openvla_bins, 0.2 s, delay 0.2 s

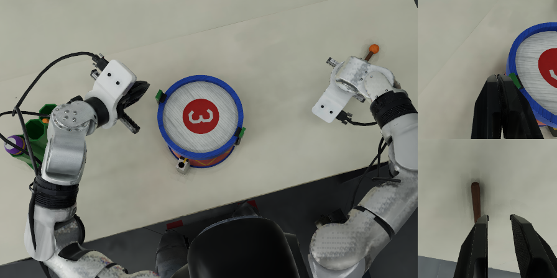R 282 -122 932, 14 -7 99, -83 -55 8, 19. L -116 -94 787, 58 -43 69, 71 69 -17, 0. Camera 932, 0 -22 -98

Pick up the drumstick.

128 128 128 127 128 129 62 128 128 128 128 128 128 0
